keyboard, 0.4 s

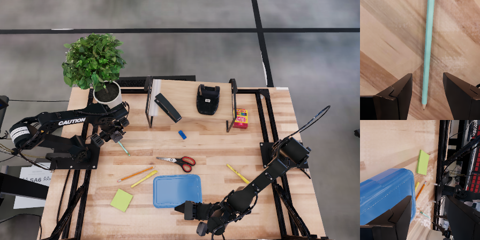R 10 914 47, -88 46 9, -46 -89 -1, 32. L -312 1004 386, -1 100 0, -72 -1 -69, 29. Camera 1051, 1 91 42, 100 -1 0

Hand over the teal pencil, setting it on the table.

L> a2 w4 e2
